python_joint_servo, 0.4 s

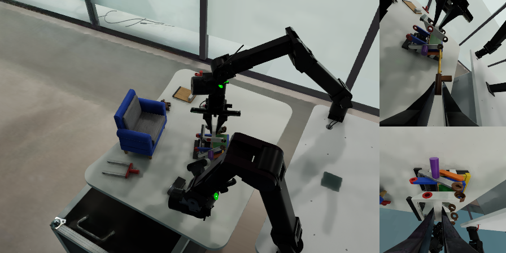R joints 33 135 117 -66 -18 104, 363 25 111, -13 30 -94, -92 -38 0, 14. L joints 7 110 45 -31 67 58, 269 175 87, 5 -92 -40, -75 -30 59, 14. Camera 58 757 1024, 32 -58 -75, -88 -48 0
right.servo_j([0.581, 2.361, 2.041, -1.148, -0.321, 1.812])
right.gripper.move(0.014)
left.servo_j([0.129, 1.920, 0.786, -0.548, 1.163, 1.012])
left.gripper.move(0.014)

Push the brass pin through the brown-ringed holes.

right.servo_j([0.641, 2.414, 2.130, -1.213, -0.154, 1.875])
right.gripper.move(0.000)
left.gripper.move(0.000)
